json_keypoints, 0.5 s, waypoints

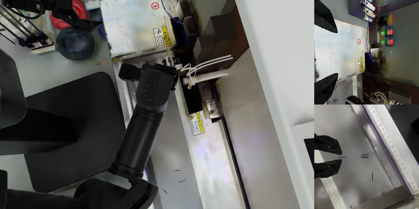R 358 -72 21, 3 0 -100, 57 82 1, 14. L 268 219 179, 81 -14 -57, -17 -99 1, 95. Camera 280 -243 887, 6 15 -99, 94 -34 0
{"right": {"points": [355.4, -72.1, 140.8, 348.8, -86.4, 20.7, 368.1, -58.3, 21.1]}, "left": {"points": [171.3, 236.6, 247.9, 258.6, 162.9, 179.9, 278.0, 275.8, 178.9]}}

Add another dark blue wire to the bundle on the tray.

{"right": {"points": [353.4, -70.1, 132.2, 345.7, -85.2, 12.1, 365.4, -56.0, 12.4]}}
